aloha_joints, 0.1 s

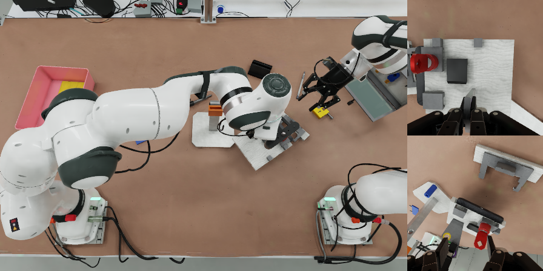R joints 2 -6 -1 -141 40 104 9, 346 -356 214, -38 60 -70, -55 -75 -35, 58. L joints -72 37 0 -81 1 124 74, 242 -182 180, 3 -10 -99, -56 82 -11, 9. Camera -96 30 1036, 36 0 -93, 0 -100 0
[-1.265, 0.651, -0.001, -1.414, 0.013, 2.165, 1.283, 0.10, 0.038, -0.099, -0.010, -2.465, 0.707, 1.809, 0.153, 0.65]

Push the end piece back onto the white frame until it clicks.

[-1.263, 0.764, -0.016, -1.281, -0.018, 2.094, 1.270, 0.00, 0.037, 0.042, -0.006, -2.436, 0.659, 1.886, 0.257, 0.65]
